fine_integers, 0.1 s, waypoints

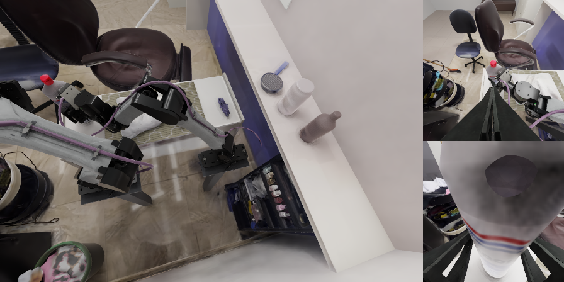R 311 326 125, 63 75 -21, 76 -64 1, 67. L 176 317 360, 81 7 -58, 9 -100 0, 0. Camera -209 -23 780, 35 -21 -91, -25 -96 13
31134,32636,12459,-19024,-8897,-15471,6676,17617,31740,35985,-27517,-1245,-14213,0

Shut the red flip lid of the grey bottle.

30972,32400,12429,-19111,-8948,-15410,8930,17589,31755,35953,-27493,-1210,-14258,0
